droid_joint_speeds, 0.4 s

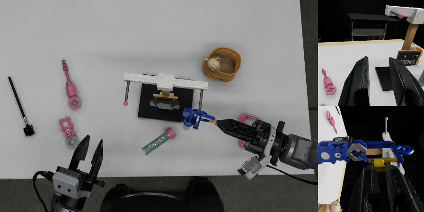R joints -22 -71 42 11 -58 -49 -56, 227 -126 193, 36 93 2, 2 -3 100, 11. L joints 43 30 -7 -36 -22 -21 -6, 192 131 188, 94 -33 1, -33 -94 11, 24. Camera 109 0 1028, 18 0 -98, -1 -100 0

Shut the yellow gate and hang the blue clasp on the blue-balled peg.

[-0.12, 0.05, 0.03, 0.15, -0.02, -0.09, -0.02, 1.00, 0.00, 0.00, 0.00, 0.00, 0.00, 0.00, 0.00, 0.70]
